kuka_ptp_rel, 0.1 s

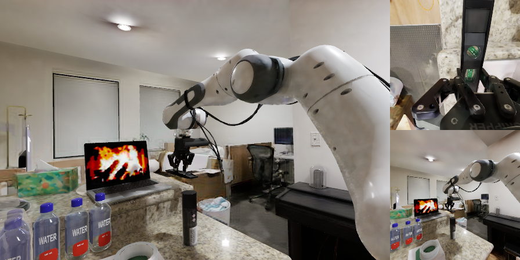R joints -13 31 -2 -80 3 120 -7, 731 -183 193, 17 -3 -99, 13 99 -1, 39. Camera 39 399 377, 71 -70 2, -70 -71 -2

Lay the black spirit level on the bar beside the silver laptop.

PTP_REL {A1 -0.08, A2 0.60, A3 -0.01, A4 -0.01, A5 0.10, A6 0.61, A7 -0.16}
GRIP(0.2)
